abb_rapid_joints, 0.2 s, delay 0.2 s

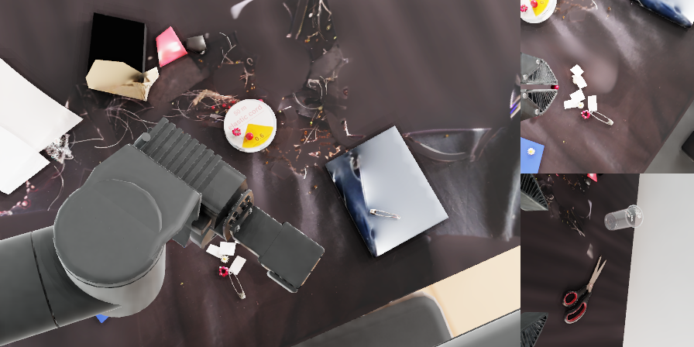R joints 26 -13 -31 -155 -4 72 43, 369 -318 216, 76 25 -59, 30 -95 -2, 108. L joints -62 39 -101 -123 -32 36 -77, 291 68 47, -1 0 -100, -60 80 0, 8. Camera 162 52 850, 20 -6 -98, -30 -95 0
T_ROB_R: MoveAbsJ [26.1,-12.7,-30.6,-155.4,-3.8,71.7,42.8], vmax, fine, tool0;
T_ROB_R: g_MoveTo 108.0;
T_ROB_L: MoveAbsJ [-61.9,39.2,-100.7,-122.9,-32.4,35.7,-77.5], vmax, fine, tool0;
T_ROB_L: g_MoveTo 7.7;

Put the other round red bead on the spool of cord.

T_ROB_L: MoveAbsJ [-66.7,32.6,-98.3,-110.0,-27.0,21.9,-76.7], vmax, fine, tool0;
T_ROB_L: g_MoveTo 6.3;
